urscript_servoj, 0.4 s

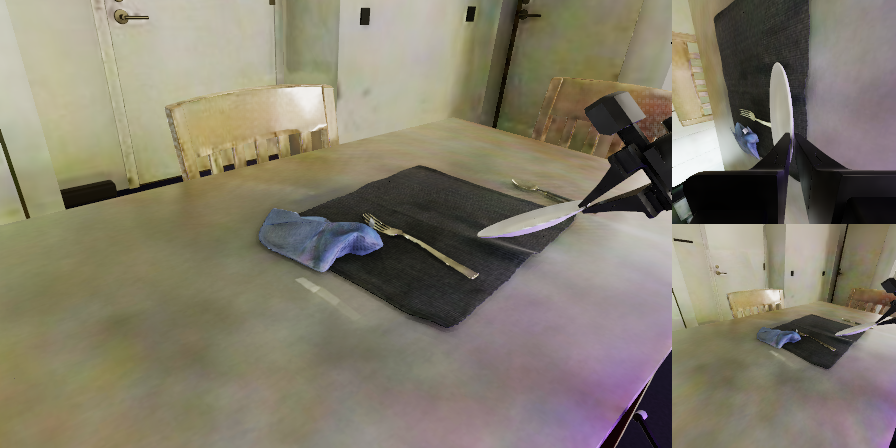R joints -6 78 40 -11 -5 84, 351 -17 121, 66 3 -75, -75 -3 -66, 2. Camera 194 512 331, 66 -58 -47, -64 -77 3
servoj([-0.0977, 1.3591, 0.6898, -0.1858, -0.0936, 1.4729])
rq_move(249)

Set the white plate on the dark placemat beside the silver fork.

servoj([-0.1044, 1.4536, 0.7779, -0.1736, -0.0826, 1.4872])
rq_move(255)
